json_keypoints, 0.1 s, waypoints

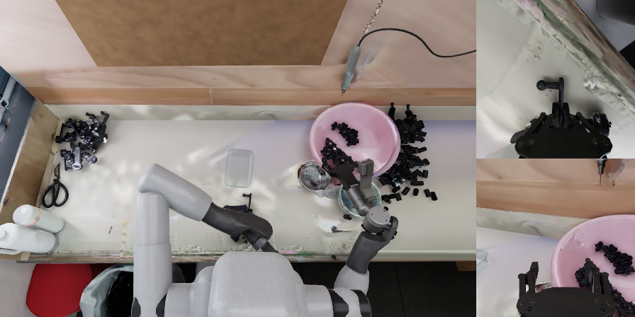R 468 -319 196, 92 29 -26, 29 -96 -2, 72. L 224 -32 22, 15 -4 -99, -66 74 -13, 6. Camera 64 41 1126, 39 -1 -92, 1 -100 2
{"right": {"points": [357.7, -353.4, 228.0, 454.6, -274.6, 197.4, 481.7, -362.9, 195.4]}, "left": {"points": [205.9, -28.1, 140.0, 215.6, -22.6, 19.8, 233.0, -42.2, 23.2]}}

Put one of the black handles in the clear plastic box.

{"left": {"points": [204.6, -26.5, 151.0, 217.3, -24.4, 31.3, 230.4, -39.2, 34.1]}}
